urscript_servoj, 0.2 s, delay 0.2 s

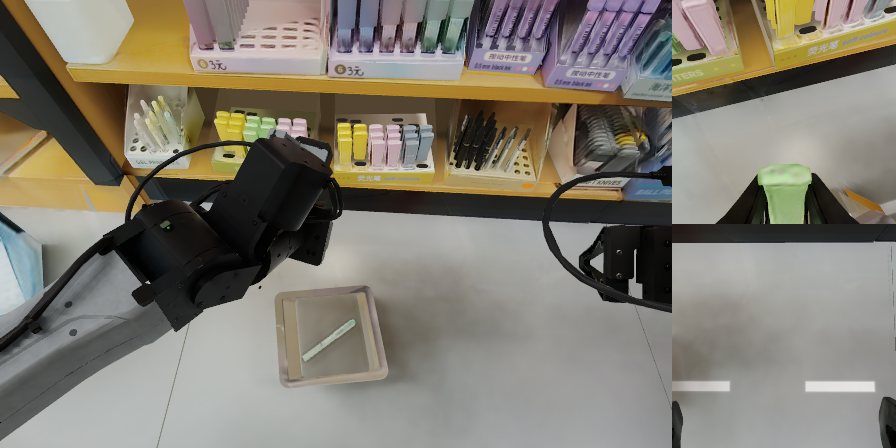R joints -13 76 97 -83 -7 -12, 275 -317 309, 49 2 -87, 2 -100 -1, 98. L joints -41 88 82 -40 -19 -19, 357 41 245, 70 -17 -69, -24 -97 0, 21. Camera 74 -18 678, 53 4 -85, 7 -100 0
servoj([-0.2251, 1.3293, 1.6999, -1.4474, -0.1234, -0.2139]) # right
rq_move(0) # right
servoj([-0.7099, 1.5436, 1.4323, -0.7045, -0.3301, -0.3331]) # left
rq_move(202) # left

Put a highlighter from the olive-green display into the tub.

servoj([-0.8652, 1.6954, 1.6242, -1.1067, -0.2197, -0.4783]) # left
rq_move(229) # left
